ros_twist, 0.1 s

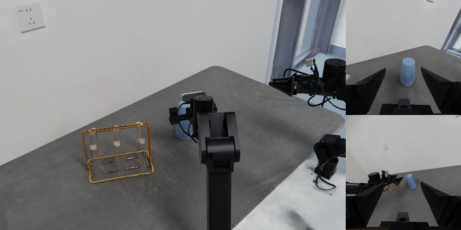R 218 -232 315, 92 39 -10, 34 -88 -34, 90. L 448 -54 191, 84 -47 -25, -48 -87 2, 90. Camera -265 710 859, 60 -58 -56, -70 -71 -1

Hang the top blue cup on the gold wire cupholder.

right_twist: {linear: {x: 0.000, y: 0.000, z: 0.000}, angular: {x: 0.00, y: 0.00, z: 0.00}}
right_gripper: {position: 0.090}
left_twist: {linear: {x: 0.041, y: -0.055, z: -0.027}, angular: {x: 0.05, y: -0.04, z: -0.05}}
left_gripper: {position: 0.090}
